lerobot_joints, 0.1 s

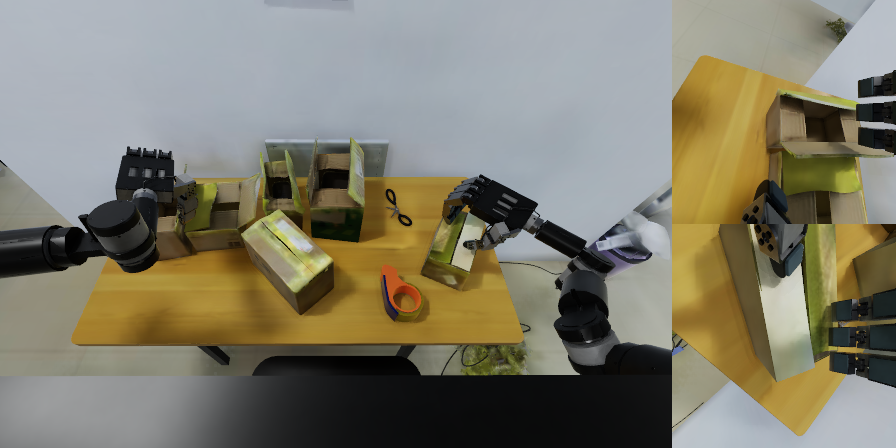R joints 116 -76 -12 -46 58 94 -126, 546 -356 118, 4 3 -100, -98 -19 -4, 69, tips -112 -57 136, -126 -133 135, -102 -153 136, -77 -171 130. L joints -131 -35 -15 115 28 -98 108, 550 417 228, -20 22 -96, 57 82 7, 114, tips -109 43 144, -160 173 129, -134 194 129, -107 213 121. Torso joints 27. Base. Head 0 54. Camera 42 2 860, 58 0 -81, 0 -100 0
{"right_j1.pos": 115.8, "right_j2.pos": -76.4, "right_j3.pos": -11.9, "right_j4.pos": -45.8, "right_j5.pos": 57.5, "right_j6.pos": 93.9, "right_j7.pos": -126.2, "right_grip.pos": 60, "right_thumb_x.pos": -112.3, "right_thumb_y.pos": -57.3, "right_thumb_z.pos": 136.0, "right_index_x.pos": -126.2, "right_index_y.pos": -132.7, "right_index_z.pos": 134.5, "right_middle_x.pos": -101.7, "right_middle_y.pos": -152.8, "right_middle_z.pos": 135.7, "right_ring_x.pos": -76.9, "right_ring_y.pos": -171.1, "right_ring_z.pos": 129.6, "left_j1.pos": -131.0, "left_j2.pos": -35.3, "left_j3.pos": -15.1, "left_j4.pos": 115.1, "left_j5.pos": 28.3, "left_j6.pos": -97.7, "left_j7.pos": 107.5, "left_grip.pos": 100, "left_thumb_x.pos": -109.5, "left_thumb_y.pos": 43.0, "left_thumb_z.pos": 143.6, "left_index_x.pos": -159.7, "left_index_y.pos": 172.8, "left_index_z.pos": 129.1, "left_middle_x.pos": -134.2, "left_middle_y.pos": 194.5, "left_middle_z.pos": 128.8, "left_ring_x.pos": -107.5, "left_ring_y.pos": 213.0, "left_ring_z.pos": 121.2, "t1.pos": 27.0, "forward.pos": 0.0, "left.pos": 0.0, "turn_left.pos": 0.0, "pan.pos": 0.0, "tilt.pos": 54.3}

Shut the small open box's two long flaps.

{"right_j1.pos": 115.8, "right_j2.pos": -77.3, "right_j3.pos": -12.5, "right_j4.pos": -49.4, "right_j5.pos": 57.7, "right_j6.pos": 94.9, "right_j7.pos": -123.5, "right_grip.pos": 81, "right_thumb_x.pos": -112.4, "right_thumb_y.pos": -50.1, "right_thumb_z.pos": 139.9, "right_index_x.pos": -142.9, "right_index_y.pos": -152.6, "right_index_z.pos": 135.8, "right_middle_x.pos": -117.6, "right_middle_y.pos": -172.9, "right_middle_z.pos": 135.4, "right_ring_x.pos": -91.6, "right_ring_y.pos": -191.0, "right_ring_z.pos": 127.9, "left_j1.pos": -131.0, "left_j2.pos": -35.3, "left_j3.pos": -15.1, "left_j4.pos": 115.1, "left_j5.pos": 28.3, "left_j6.pos": -97.7, "left_j7.pos": 107.5, "left_grip.pos": 100, "left_thumb_x.pos": -109.3, "left_thumb_y.pos": 43.6, "left_thumb_z.pos": 143.4, "left_index_x.pos": -159.1, "left_index_y.pos": 172.2, "left_index_z.pos": 129.4, "left_middle_x.pos": -133.8, "left_middle_y.pos": 194.0, "left_middle_z.pos": 129.1, "left_ring_x.pos": -107.0, "left_ring_y.pos": 212.4, "left_ring_z.pos": 121.6, "t1.pos": 27.0, "forward.pos": 0.0, "left.pos": 0.0, "turn_left.pos": 0.0, "pan.pos": 0.0, "tilt.pos": 54.2}
